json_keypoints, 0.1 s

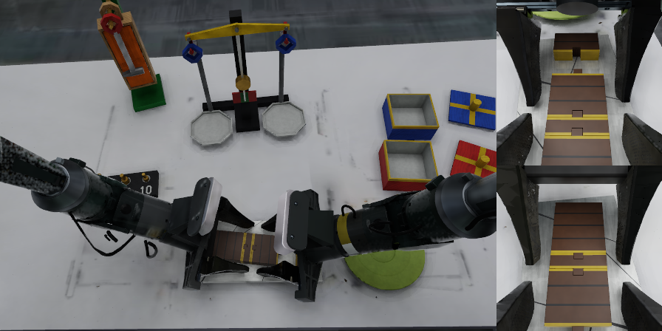R 195 -5 28, 10 75 -65, 99 -15 -2, 66. L 200 40 33, -12 -81 -58, -99 14 1, 66. Camera 17 -2 569, 52 5 -85, -2 -100 -7
{"right": {"points": [182.3, -95.3, 105.4, 152.2, 1.9, 28.5, 237.5, -11.4, 26.9]}, "left": {"points": [214.7, 136.8, 102.2, 157.9, 46.0, 33.1, 243.1, 33.9, 32.5]}}

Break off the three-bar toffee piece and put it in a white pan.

{"right": {"points": [182.3, -94.7, 104.6, 159.1, 2.0, 28.1, 232.0, -8.9, 27.6]}, "left": {"points": [215.0, 135.1, 100.3, 164.4, 44.1, 30.3, 237.1, 33.7, 29.8]}}
